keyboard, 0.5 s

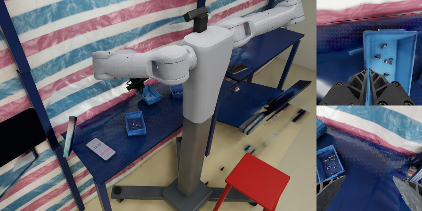R 299 767 1395, -53 82 22, 39 1 92, 82. L -99 899 1178, 17 98 11, 81 -21 55, 2. Camera 968, 0 64 77, 100 0 0

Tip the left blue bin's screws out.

L> d65 r44 w60 i15 e13 x2
